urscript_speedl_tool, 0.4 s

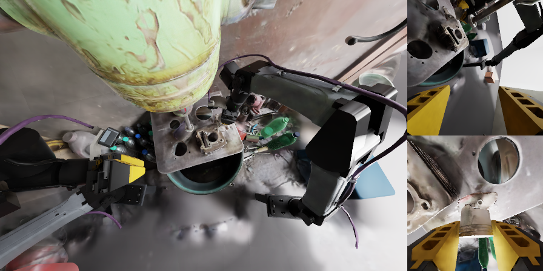R 87 479 290, -21 98 1, 17 3 98, 47. L -178 305 37, 87 48 14, 50 -81 -30, 78. Camera 551, -3 93 37, 100 3 0

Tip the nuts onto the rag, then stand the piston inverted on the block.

speedl(in_tool([-0.088, 0.000, -0.048, -0.11, 0.14, 0.42]), a=5) # right
rq_move(174) # right
speedl(in_tool([0.000, 0.000, 0.000, 0.00, 0.00, 0.00]), a=5) # left
rq_move(40) # left
